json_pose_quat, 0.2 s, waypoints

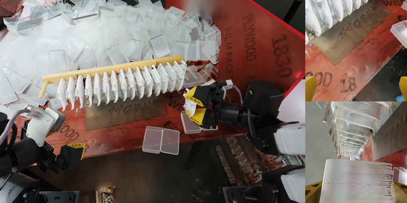R 239 -116 142, 43 89 -17, -3 -17 -99, 70. L 142 220 131, 67 -47 -58, -58 -82 0, 93. Camera -90 6 554, 64 -2 -77, -3 -100 1
{"right": {"position": [0.239, -0.116, 0.142], "rotation": [0.626, -0.748, 0.153, -0.160], "gripper": 0.070}, "left": {"position": [0.142, 0.220, 0.131], "rotation": [0.139, 0.846, -0.269, 0.439], "gripper": 0.093}}

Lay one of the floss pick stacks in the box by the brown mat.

{"right": {"position": [0.238, -0.099, 0.161], "rotation": [0.593, -0.769, 0.041, -0.235], "gripper": 0.065}, "left": {"position": [0.142, 0.221, 0.131], "gripper": 0.094}}
